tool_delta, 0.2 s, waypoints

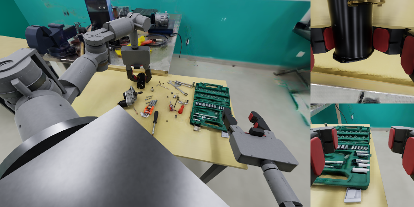R 423 547 416, 20 28 94, 98 0 -21, 106. L -128 669 842, -1 99 14, -100 -2 3, 37. Base. Head 46 48. Camera 690, 0 75 67, 100 0 0

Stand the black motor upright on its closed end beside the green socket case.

R500500500 L501498494500500500490 B500500500 E499500
